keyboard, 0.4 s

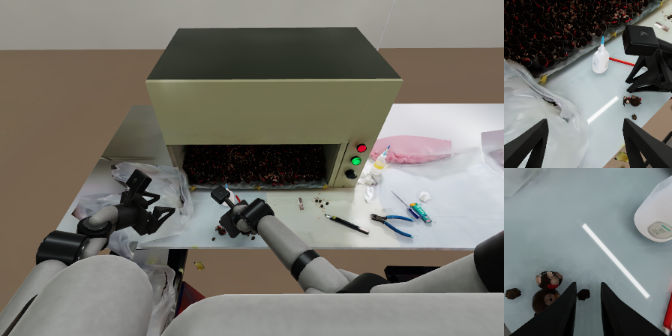R -79 695 429, -43 83 37, 66 1 75, 20. L -239 544 389, 53 53 66, 77 1 -64, 63. Base. Camera 717, 0 72 69, 100 1 0

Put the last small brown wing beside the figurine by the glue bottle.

R> d16 r52 w2 i1 x1
